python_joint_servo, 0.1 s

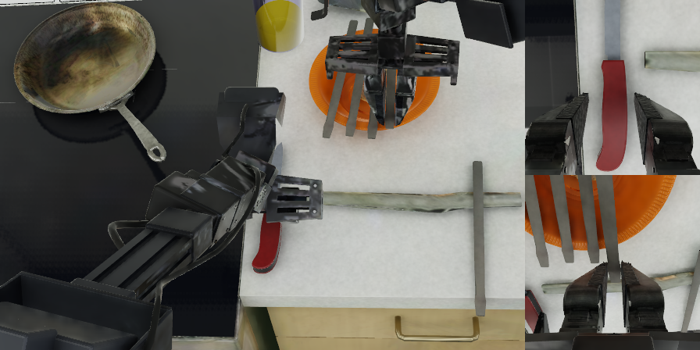R joints 0 50 -15 2 57 32, 492 -286 74, -7 3 -100, -57 -82 2, 12. L joints -44 62 -25 16 29 -25, 465 -105 28, 36 -20 -91, -49 -87 -1, 41. Camera -12 0 854, 54 -12 -84, -40 -91 -13
right.servo_j([0.003, 0.866, -0.259, 0.039, 0.996, 0.562])
right.gripper.move(0.012)
left.servo_j([-0.766, 1.084, -0.435, 0.286, 0.512, -0.428])
left.gripper.move(0.041)

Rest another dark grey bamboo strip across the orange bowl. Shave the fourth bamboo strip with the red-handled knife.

right.servo_j([-0.008, 0.896, -0.269, 0.044, 0.980, 0.538])
right.gripper.move(0.000)
left.servo_j([-0.774, 0.961, -0.339, 0.291, 0.515, -0.440])
